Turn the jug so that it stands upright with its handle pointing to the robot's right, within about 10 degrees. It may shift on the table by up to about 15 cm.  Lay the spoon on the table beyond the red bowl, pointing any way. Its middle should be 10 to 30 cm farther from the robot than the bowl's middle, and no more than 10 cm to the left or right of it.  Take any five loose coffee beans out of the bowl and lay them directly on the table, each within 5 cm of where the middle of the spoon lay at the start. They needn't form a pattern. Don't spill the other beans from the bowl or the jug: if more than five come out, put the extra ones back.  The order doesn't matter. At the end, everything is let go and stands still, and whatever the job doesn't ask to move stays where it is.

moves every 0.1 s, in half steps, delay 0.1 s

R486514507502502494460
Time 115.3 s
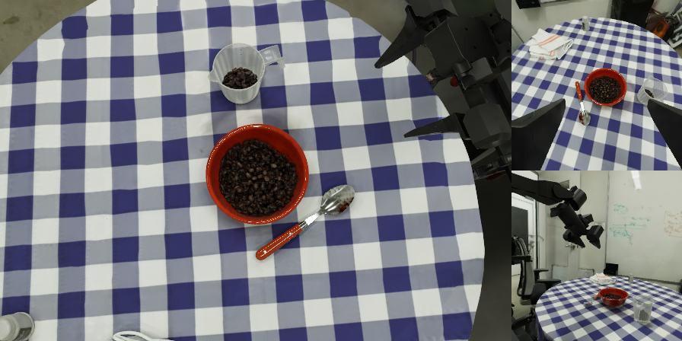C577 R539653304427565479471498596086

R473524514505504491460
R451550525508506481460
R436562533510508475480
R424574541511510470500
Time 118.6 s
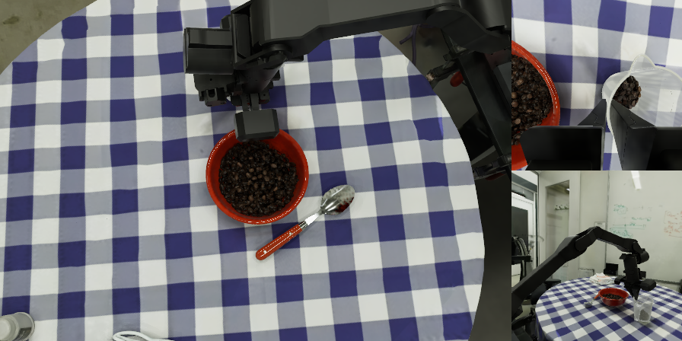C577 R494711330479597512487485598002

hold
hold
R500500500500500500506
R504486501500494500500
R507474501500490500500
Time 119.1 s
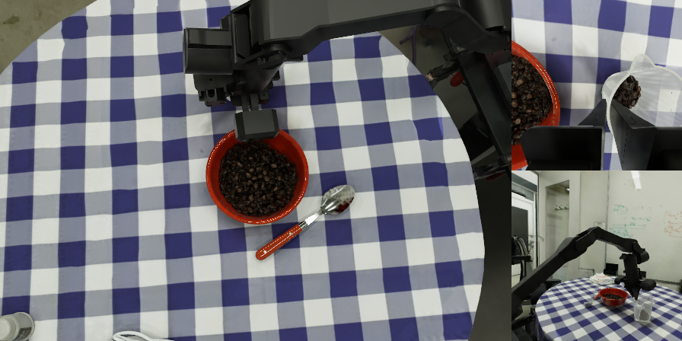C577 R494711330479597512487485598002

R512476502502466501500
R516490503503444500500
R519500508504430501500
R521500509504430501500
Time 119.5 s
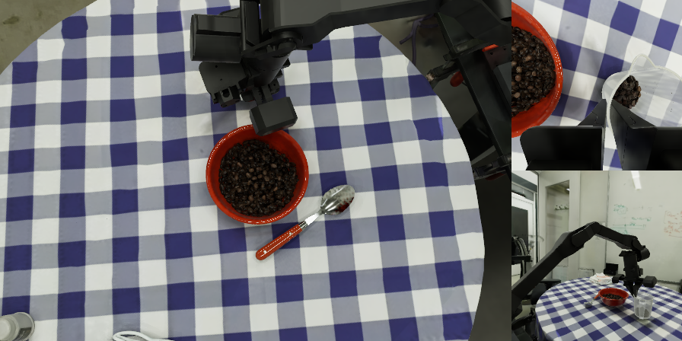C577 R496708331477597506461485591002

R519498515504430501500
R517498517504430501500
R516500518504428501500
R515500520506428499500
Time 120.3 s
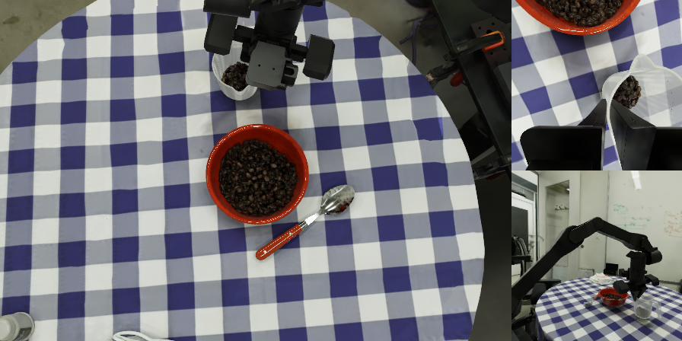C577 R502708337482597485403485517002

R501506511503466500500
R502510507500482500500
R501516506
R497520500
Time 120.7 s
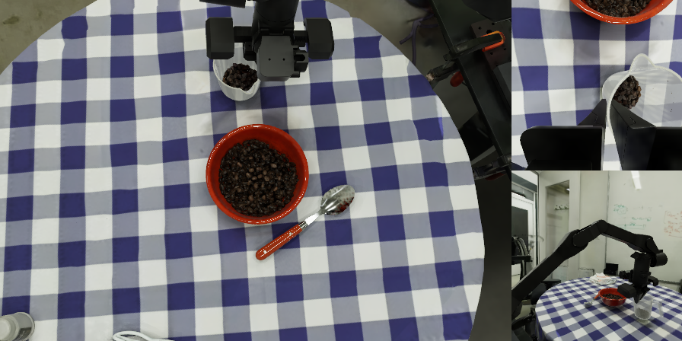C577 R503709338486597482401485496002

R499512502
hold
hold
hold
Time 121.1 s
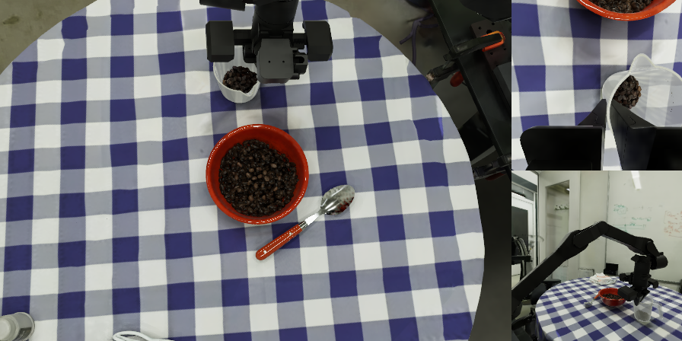C577 R502711339486597482401485495002

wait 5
R500500500500500500528
R498498499500500500528
R503480503500500500519
R506458508
R513452485496512505489
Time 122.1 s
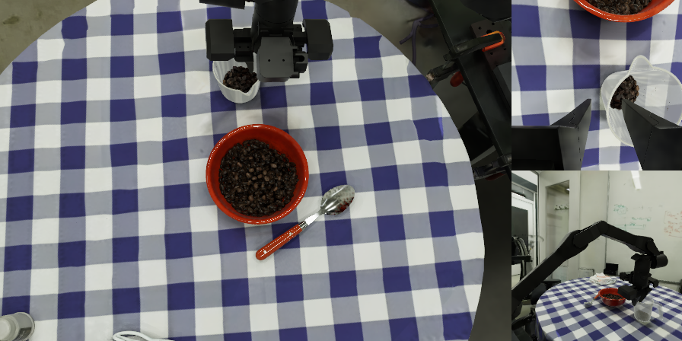C577 R502709339486597482401485496031

R516454461492526509491
R519480414490536510500
R522500386490538510500
R524510370487542513500
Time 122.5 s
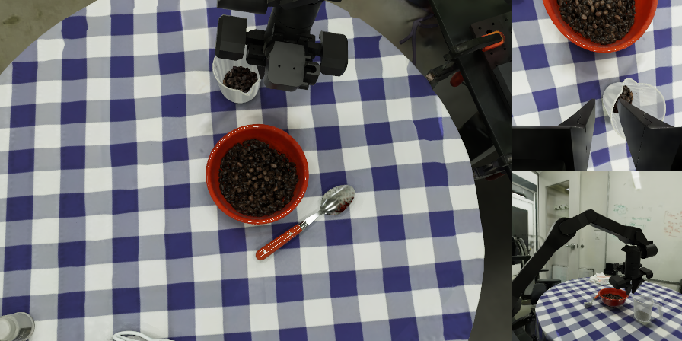C577 R506702328477595481403480514022

R523508371486546514500
R523508371484548513500
R524508370484548513500
R526510368487546513500
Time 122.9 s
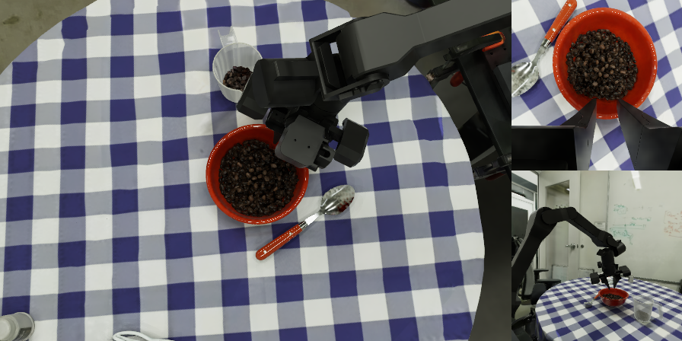C577 R510704302462591483415473545021

R526510371488544511500
R522522391487546510500
R518534406485548511500
R511542442490534510500
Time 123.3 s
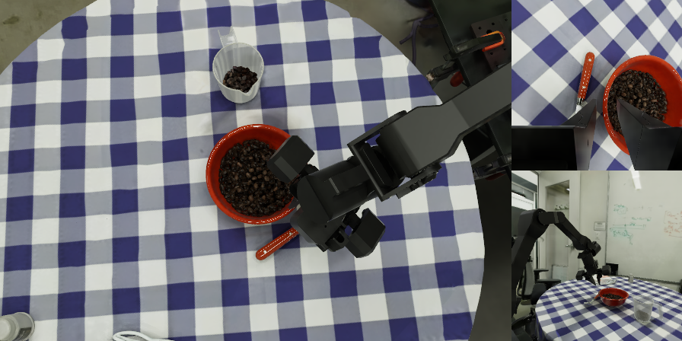C577 R515707278450586491436471571021

R504540470495522506500
R499526492499510502500
R500510497
hold
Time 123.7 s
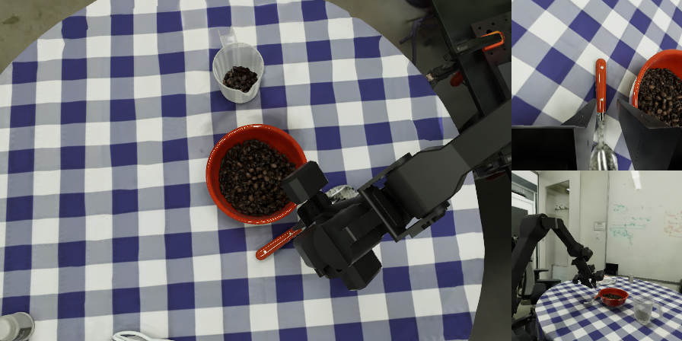C577 R516713273446584496448470580021

hold
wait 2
R496520505
R498542509
R497558513
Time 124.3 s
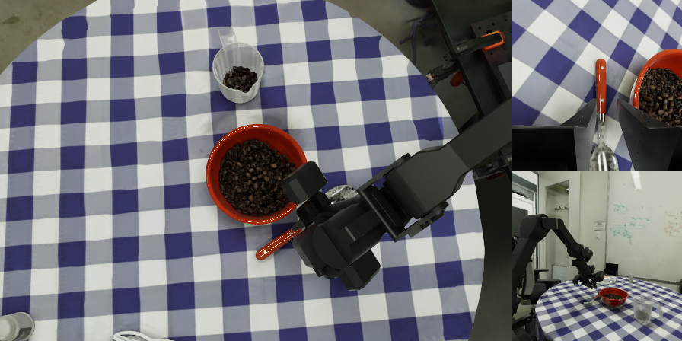C577 R515715273445584496449470581021

R494558511500498500500
R494544508
R497528503
R501514498497494497500
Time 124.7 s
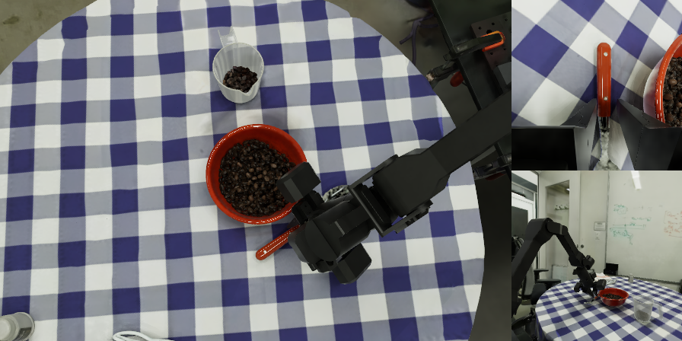C577 R514725275445584495448470580021

R505508497492488494500
R508502494488482490500
R508500491486482489500
R509502492488484490500
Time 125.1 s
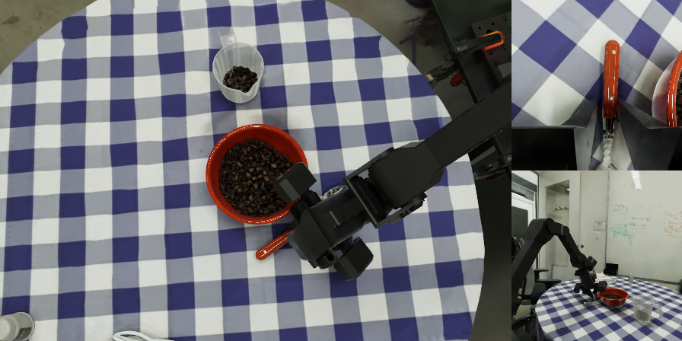C577 R515726274450586486440478577021

R508502494491486492500
R504502495495492496492
R501502498498496499492
R500500500500500500489
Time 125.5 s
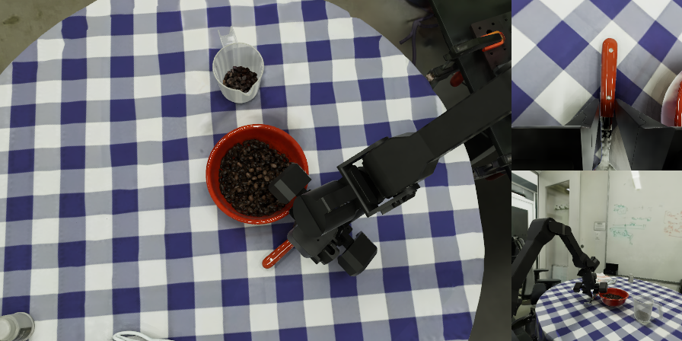C577 R516727273456587477434485573015

R500500500501500498491
R501500498501500498492
R500500500500500500492
R502502501500500500495
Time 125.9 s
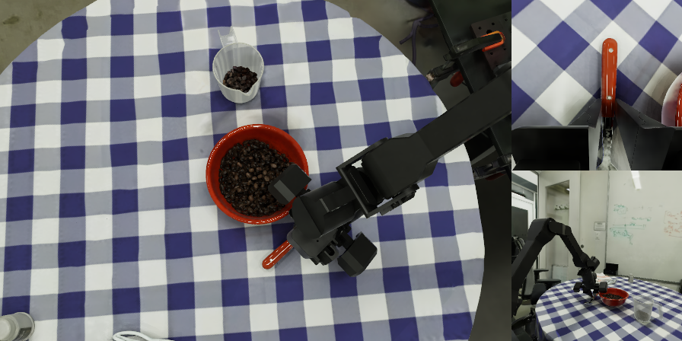C577 R517727273456587477433485573011

R500500500500500500495
hold
hold
R498478499
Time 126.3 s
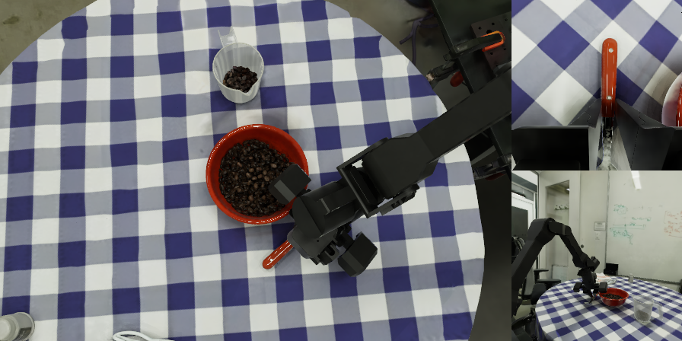C577 R517727273456587477433485573011

R497454500
R476416498500496510490
R455390494499490517490
R431388490498484524490
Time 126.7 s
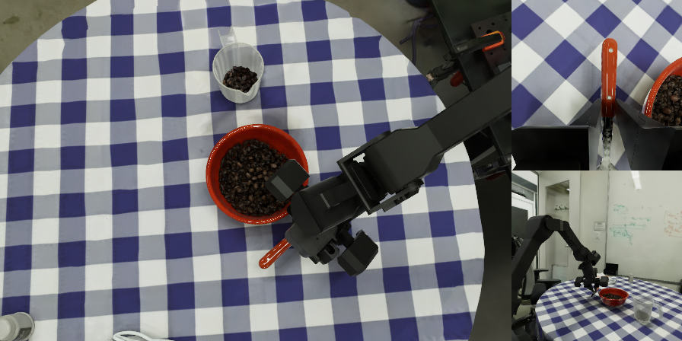C577 R513716272454586477433483572011

R415394487498482527490
R393428485498484527490
R379456483500484526490
R369482483500484526490
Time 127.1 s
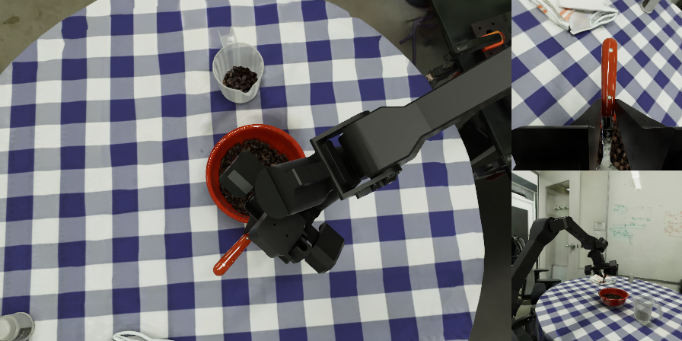C577 R494698269442576470429472565011

R366488483500484526490
R370506481496484536490
R373518481494484545490
R426566486498490524490
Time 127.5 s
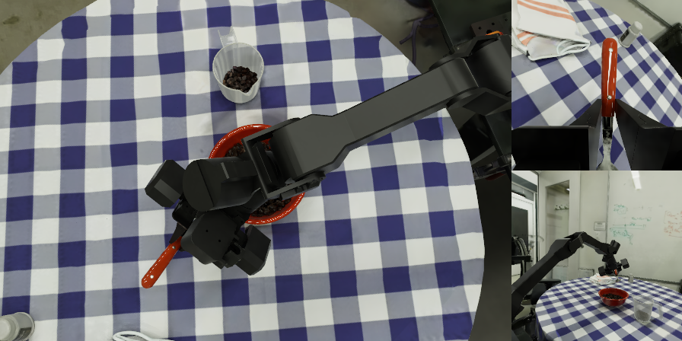C577 R468699266432562462430458557011

R477604497503496500490
R504600498503500490490
R506576499502500491490
R500540500
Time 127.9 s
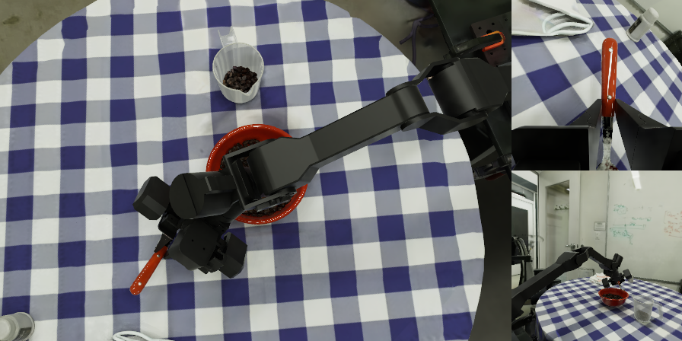C577 R462717265432561460429455554011

R498524499
R500510497
hold
hold
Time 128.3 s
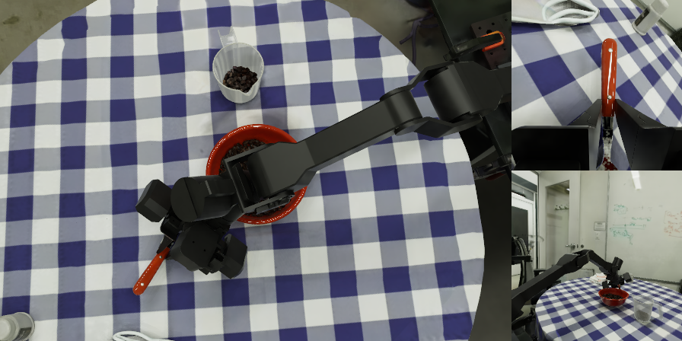C577 R462721265432561460429456554011

hold
R500502500501500498514
R500502503501500498514
R504478501500500500514
R509456505
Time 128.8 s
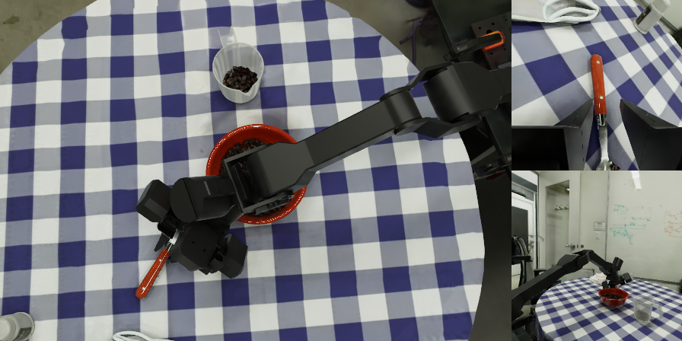C577 R463721265432562460428456554027

R531442523500514487490
R552444540500528472491
R569462557499540460500
R577476561500544456505
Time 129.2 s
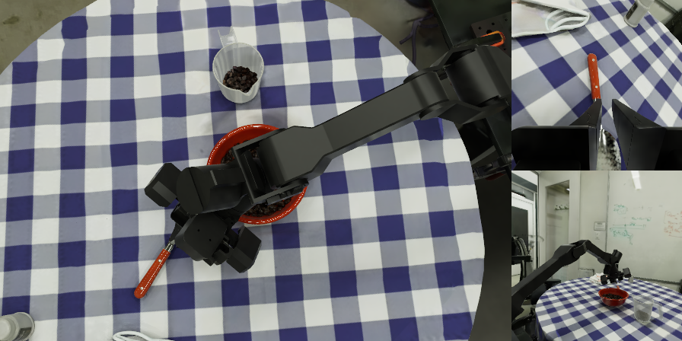C577 R470711271436570469431465563014

R589486568500546453500
R595488576500546453500
R599492579500544456500
R597492577500542459500
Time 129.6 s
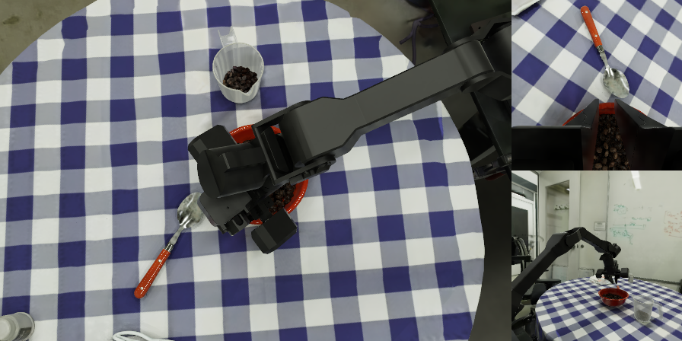C577 R488707284454588487446484583016

R586492566499540460500
R575494559499538460500
R549494538500528472500
R526494522500520482500
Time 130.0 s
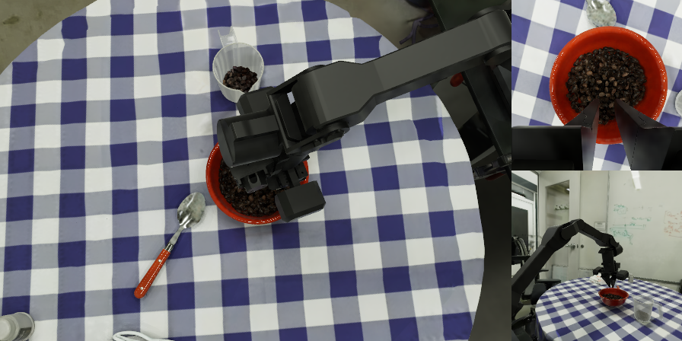C577 R505706298476597497468495595016

R509496508499508492500
R503498503
hold
hold
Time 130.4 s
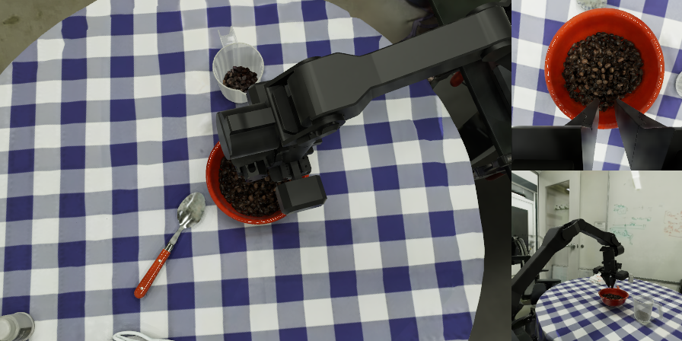C577 R507705299482598498474497597016

hold
R500496500
hold
hold
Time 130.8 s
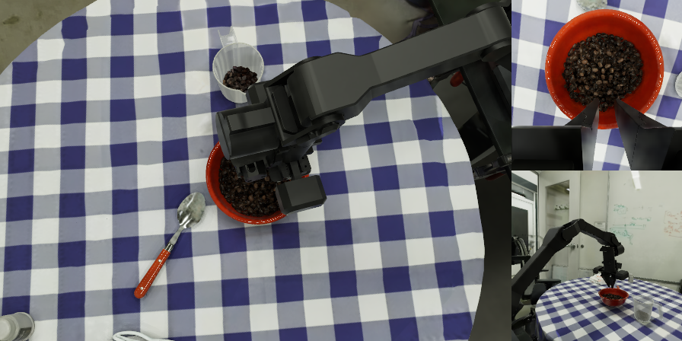C577 R507705299481598498474497597016

hold
R501520506502508491500
R502538510503514484500
R504564514505522475500
R503578515504528473500
R501564511504520483500
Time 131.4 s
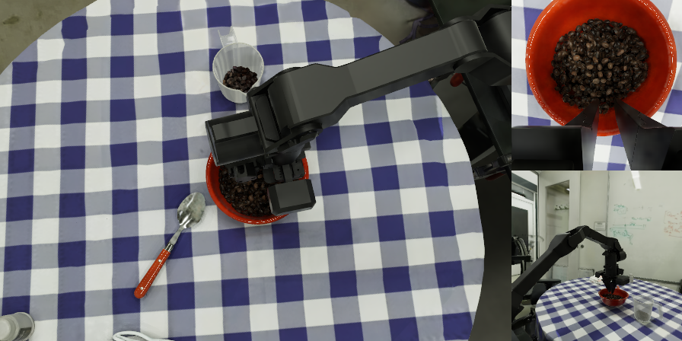C577 R508714301493600502484497599016

R499544504502506494500
R497528500
R500522500
R500512500500500500495
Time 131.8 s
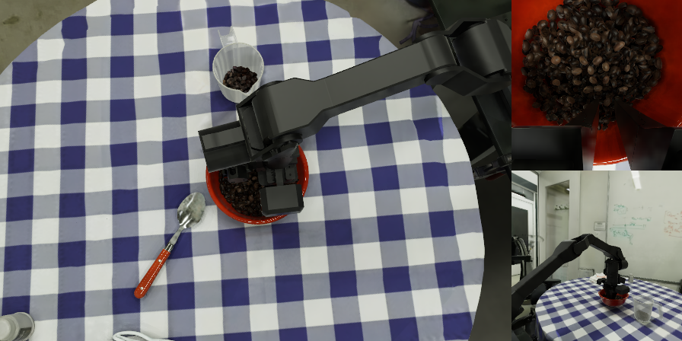C577 R508723302499600503490496599016

R500504503500500500495
R500502500500500500494
R500500500500500500495
R500500500500500500495
